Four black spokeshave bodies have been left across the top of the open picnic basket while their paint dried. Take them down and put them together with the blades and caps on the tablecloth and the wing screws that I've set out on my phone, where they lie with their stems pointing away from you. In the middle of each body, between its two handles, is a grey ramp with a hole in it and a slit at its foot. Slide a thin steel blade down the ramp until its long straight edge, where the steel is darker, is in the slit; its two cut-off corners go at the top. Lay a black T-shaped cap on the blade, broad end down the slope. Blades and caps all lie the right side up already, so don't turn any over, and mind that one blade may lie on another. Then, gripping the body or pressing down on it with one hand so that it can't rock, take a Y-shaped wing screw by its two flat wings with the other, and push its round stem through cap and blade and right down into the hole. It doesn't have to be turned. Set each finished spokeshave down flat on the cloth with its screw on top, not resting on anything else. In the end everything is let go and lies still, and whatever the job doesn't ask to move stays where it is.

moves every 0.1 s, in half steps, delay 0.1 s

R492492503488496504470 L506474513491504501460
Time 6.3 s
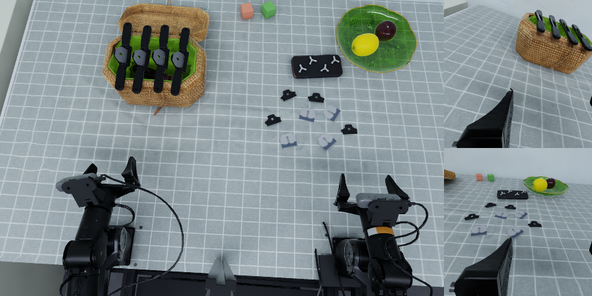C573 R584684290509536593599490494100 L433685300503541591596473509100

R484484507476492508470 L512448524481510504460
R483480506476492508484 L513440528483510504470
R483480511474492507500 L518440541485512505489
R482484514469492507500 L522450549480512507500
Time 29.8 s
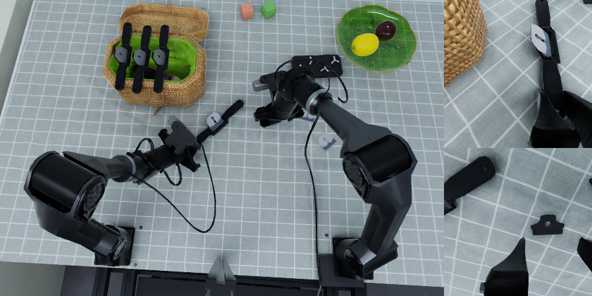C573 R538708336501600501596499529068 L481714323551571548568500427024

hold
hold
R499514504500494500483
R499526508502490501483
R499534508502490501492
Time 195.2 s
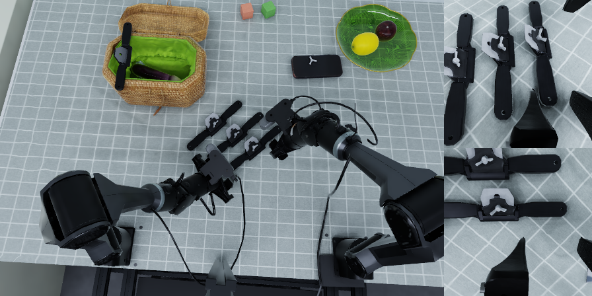C573 R544705320493598520576492564068 L503710301556572542561499420049

R589496492485498490500 L449430553505474482505
R565496487488498493500 L463442546504480484500
R562496490488498493500 L461442545506478485500
R565496493487500495500 L455438549507476483500
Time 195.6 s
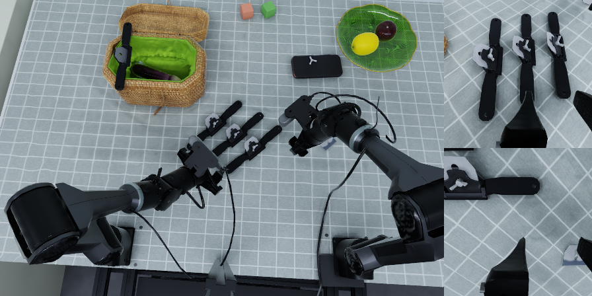C573 R557705321498599515576492565068 L495704306554570547568497427056

R574496497487500495500 L445432554507472483500
R557498492489500496500 L459442546508476484500
R542504491486498497500 L459442544508476484500
R536508490486498497500 L451438548510474485500
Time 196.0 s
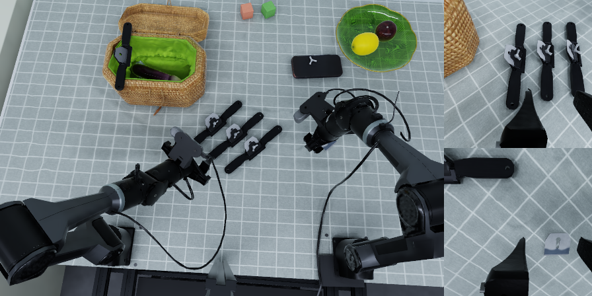C573 R567705323500599512576492565068 L486698311550568553575495434056

R538510491486498497500 L440432554510470485500
R528506489488500498500 L457442544510476487500
R522504487488498498500 L457440545511476487500
R520502486489498500500 L450434551513474488500
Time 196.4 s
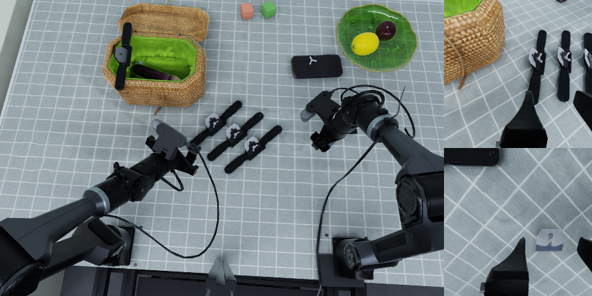C573 R572707324501600508575494565068 L477694316545567559582494444056

R522504487489498500500 L441426559515470489500
R518502488490500498500 L457432550515476489500
R511500487490500498500 L456434552514476491500
R510498487492500499500 L448434557514472492500
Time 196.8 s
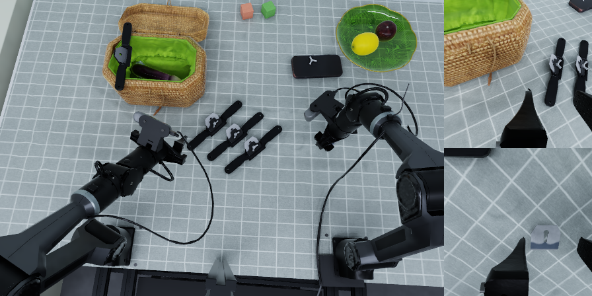C573 R575708324501600505575495566068 L468689321538566565588494454056

R512498485492500499500 L436430565514468492500
R510498485492500499500 L453436555514474492500
R508498486492498499500 L452440557510476495500
R506496485494498500500 L446442563508474497500
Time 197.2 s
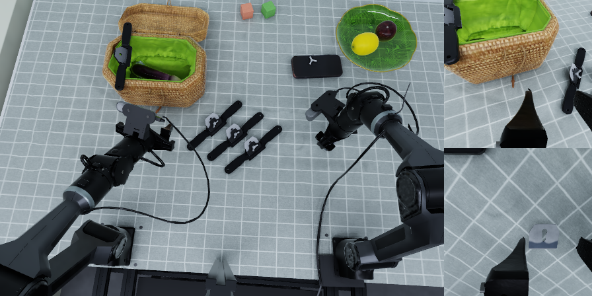C573 R576708324501600504575496566068 L459685327529566569593495465056

R504496484494498500500 L434442571505470498500
R504496484494500500500 L450452556506476496500
R503496486494500500500 L449458555505476498500
R502496488 L443460564503476499500
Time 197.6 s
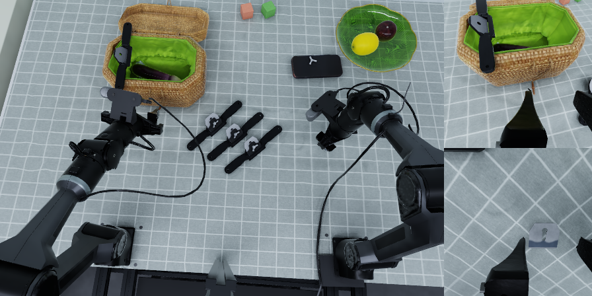C573 R576709324501600503575497566068 L450681334520569570597497476056

R501496492 L436458570502474501500
R501496496 L449458560505478498500
R500496500 L456460552507480498500
L460462549507484498500
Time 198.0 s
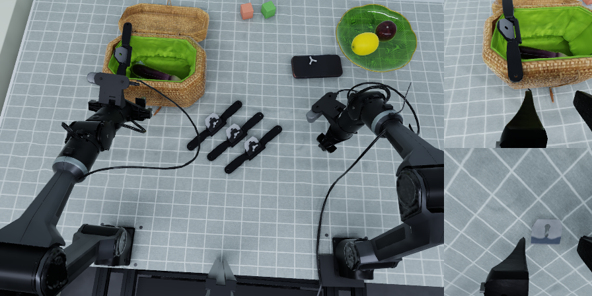C573 R576708323502600501575498566068 L442680341511572568599499486056

L462462548508484497500
L466462543508486497500
L472462539508488497500
L477462536510490495500
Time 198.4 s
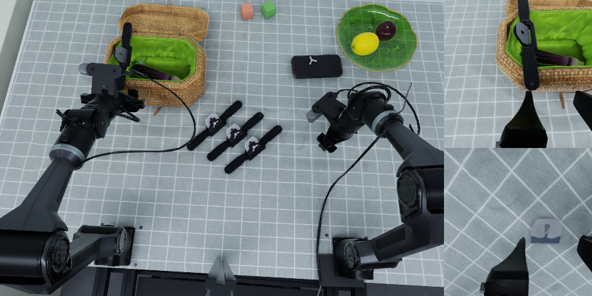C573 R576708323502600501575498566068 L437679345506574566600500491056

L481464533510490495500
L481464531512490496500
L481464531512490496500
L479464533511490498500
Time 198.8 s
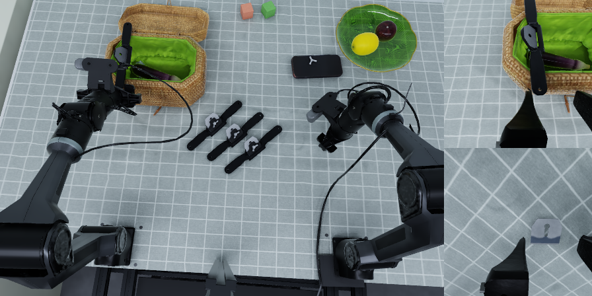C573 R576708323502600501575498566068 L434679348504575566600500493056

L482464530511490498500
L488466525512492496500
L491466522513492494500
L492466521513492494500
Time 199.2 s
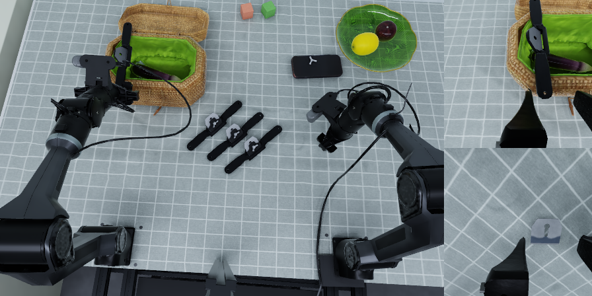C573 R576708323502600501575498566068 L433678349503576565600502494056

L494466521513492494500
L494466521513494494500
L495470518512494496500
L497478514510496497500
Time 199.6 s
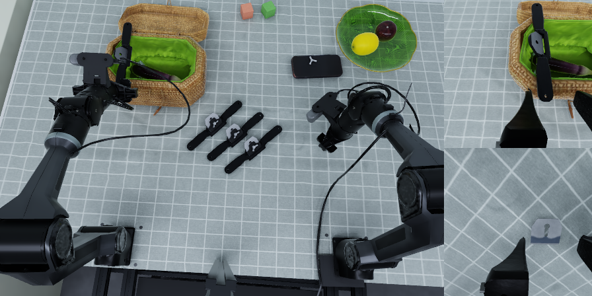C573 R576708323502600501575498566068 L432677350502575566600500496056

L498484510507498498500
L500488506
L499494502
L500496500
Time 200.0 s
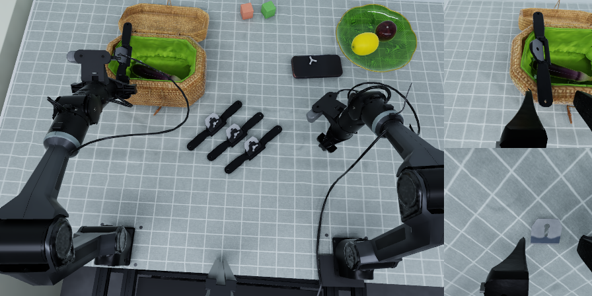C573 R576708323502600501575498566068 L432675351502573569600499498056

hold
hold
hold
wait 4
R494512504500502500486 L501524509502500501487
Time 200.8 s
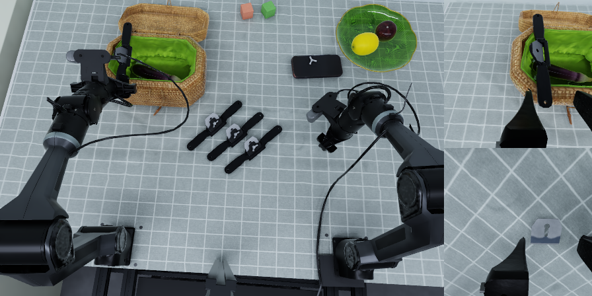C573 R576708323502600501575498566068 L432674352502572569600499498056

R488524508500502500486 L503548520502502501487
R490532509500502500493 L502562522499502502494
R491536507 L502568516
R495534507 L502548507
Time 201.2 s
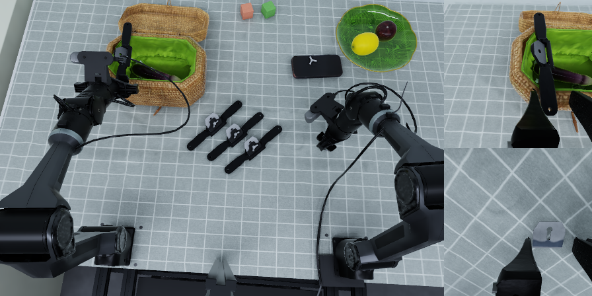C573 R575710323502600500575498566055 L432679354502571571600500497044

R497534503 L501530503
R499528497 L503518499
R500522496 L503516499
R500516496 L503518497
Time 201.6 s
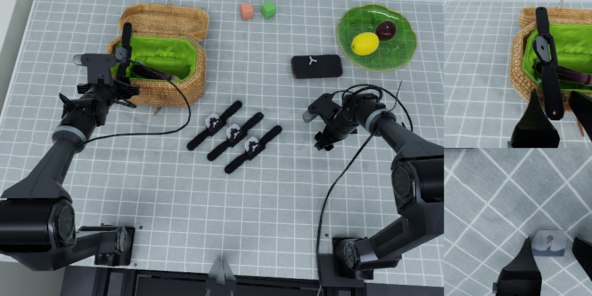C573 R575713324502600502575498566055 L432682355502570571600500497044

R500514496 L503518497
R500514496 L503514497
R500514496 L503508499
R500512496 L503504499500500500462
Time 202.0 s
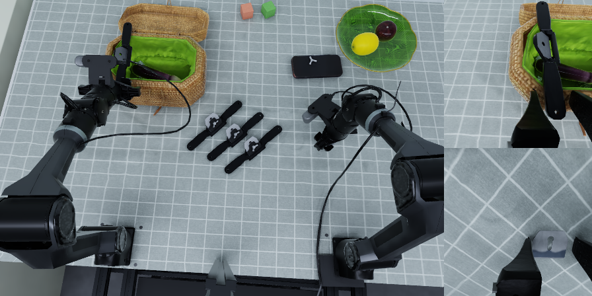C573 R575714324502600501575498566055 L432684355502572570600500497044

R500510496 L502502501500500500462
R500510496 L500500500500500500477
R500510496 L500500500500500500483
R500510496 L500500500500500500483
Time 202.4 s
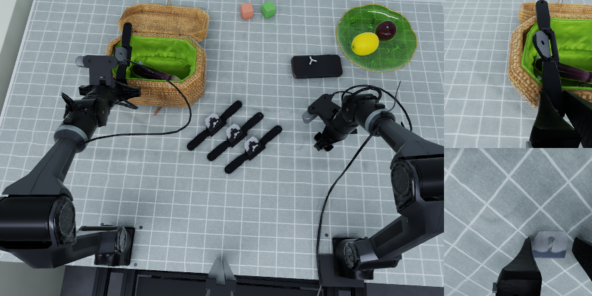C573 R575714324502600501575498566055 L432684355502572570600500497024

R500508496 L500500500500500500483
R500508496500502500484
R500510496500502500484
R501508498500500500492
R503508499500500500495
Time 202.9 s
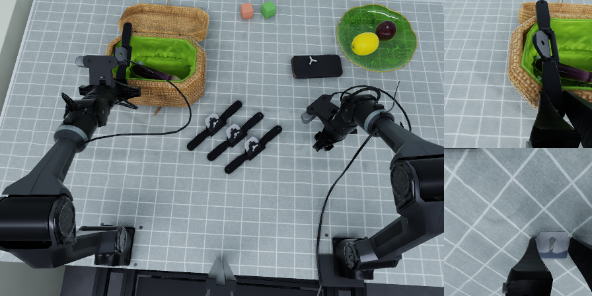C573 R574714324501600501576499565044 L432684355502572570600500497024

R503508499500500500495
R503508499500500500495
R503508499500500500505 L500482500
R503508499 L498466499
R503494499501502498500 L498458499
R501482498503504499500 L496452499
R490472494 L497452503
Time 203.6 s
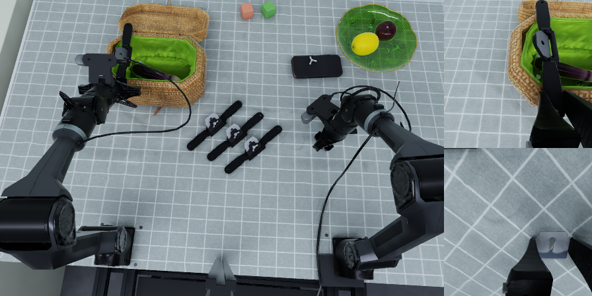C573 R574714324501600501576499565044 L432683354502574568600500497024

R483464489 L495452507508500501490
R481464488 L495454509511498500490
R482470486 L495456509511498500490
R484476485496498499500 L495458509511498500490
